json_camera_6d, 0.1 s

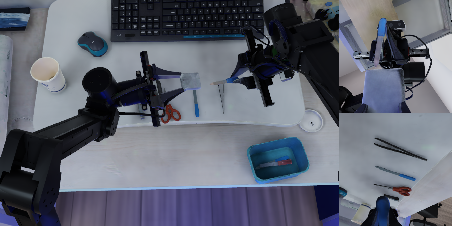R 153 -80 849, -47 23 85, 23 96 -13, 11. L 31 -69 809, 98 -19 -6, -18 -98 10, 29. Camera 864, -8 -41 -91
{"right": {"position": [0.153, -0.080, 0.849], "rotation": [0.851, -0.137, 0.506, 0.231, 0.965, -0.127], "gripper": 0.011}, "left": {"position": [0.031, -0.069, 0.809], "rotation": [0.074, 0.088, 0.993, -0.181, -0.978, 0.100], "gripper": 0.029}}

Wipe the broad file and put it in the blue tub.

{"right": {"position": [0.145, -0.082, 0.837], "rotation": [0.842, -0.087, 0.532, 0.176, 0.977, -0.117], "gripper": 0.000}, "left": {"position": [0.044, -0.069, 0.813], "rotation": [0.072, 0.081, 0.994, -0.186, -0.978, 0.093], "gripper": 0.000}}
